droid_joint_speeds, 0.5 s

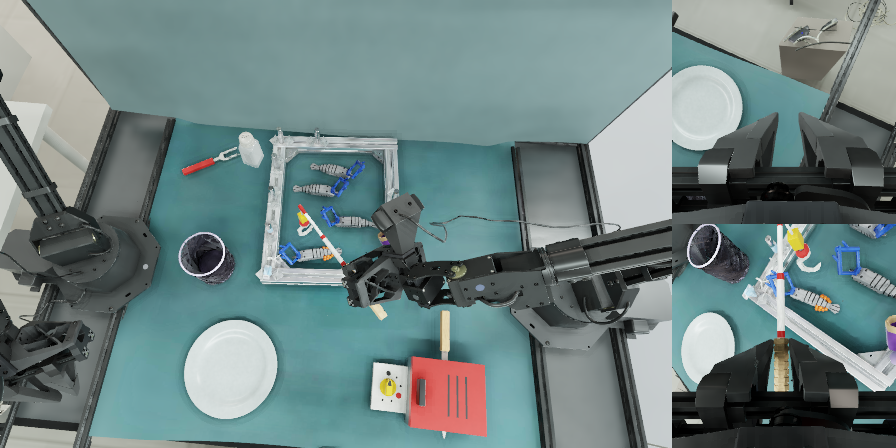R joints 12 -6 33 -50 30 105, -8 -38 174, 26 66 -71, 60 -69 -42, 15. L joints -67 -43 49 3 48 -2, -233 365 217, -53 -23 -82, -41 91 1, 19. Camera -175 -21 802, 36 2 -93, 7 -100 1

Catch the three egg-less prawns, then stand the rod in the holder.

[-0.08, -0.13, 0.17, -0.01, -0.08, -0.03, 1.00, 0.00, -0.02, 0.01, 0.00, 0.00, 0.01, 0.72]
